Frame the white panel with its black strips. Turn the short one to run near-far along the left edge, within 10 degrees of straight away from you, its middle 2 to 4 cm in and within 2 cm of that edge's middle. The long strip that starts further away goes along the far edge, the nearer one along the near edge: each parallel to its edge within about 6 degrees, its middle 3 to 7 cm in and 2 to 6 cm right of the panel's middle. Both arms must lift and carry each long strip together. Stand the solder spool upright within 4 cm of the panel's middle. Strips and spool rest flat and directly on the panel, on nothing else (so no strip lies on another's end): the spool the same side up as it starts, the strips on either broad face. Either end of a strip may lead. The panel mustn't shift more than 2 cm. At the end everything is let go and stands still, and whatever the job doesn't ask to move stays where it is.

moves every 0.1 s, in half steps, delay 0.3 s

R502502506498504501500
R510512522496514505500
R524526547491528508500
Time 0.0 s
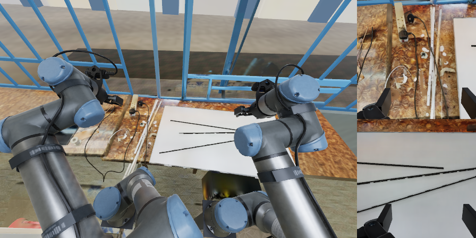C550 R585625359506588547599499489087 L425622373504586550599501490087

R540544572487542513500
R559564590485554517500
R579586601483564521500
R600610604481574522500
R620634603478580522500
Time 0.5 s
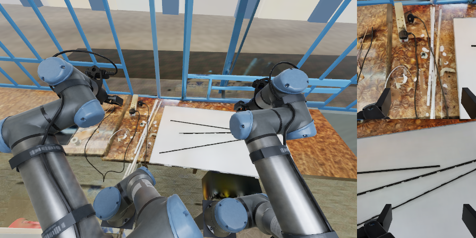C550 R591632370510592539594504466087 L425622373504586550599501490087

R637654592478582522500
R647670573480582520500
R651680551482580519500
R647682530483576518500
R635672512484568515500
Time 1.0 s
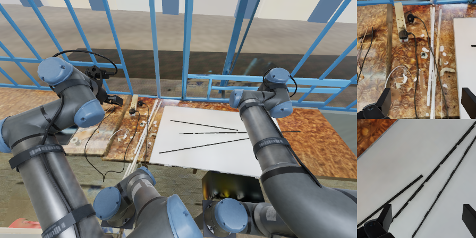C550 R619663391510598516555508417087 L425622372504586550599501490087

R614652499487558513500
R585618492489544509500
R552574492494528506500
R521532496497512502500
R507508500
